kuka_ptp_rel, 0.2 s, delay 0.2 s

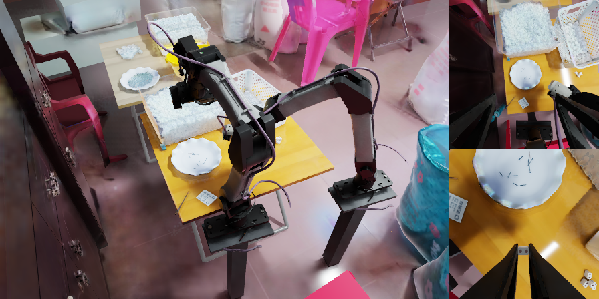R joints 57 109 71 -28 1 -1, 242 132 77, 24 33 -91, 84 -55 2, 15. L joints 13 74 91 -79 5 12, 274 275 319, 47 1 -88, -1 -100 -1, 90. Camera -559 448 991, 66 -21 -72, -31 -95 -1

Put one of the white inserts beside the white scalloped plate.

R: PTP_REL {A1 1.05, A2 4.10, A3 5.88, A4 -3.55, A5 -2.05, A6 -6.39}
R: GRIP(12.5)
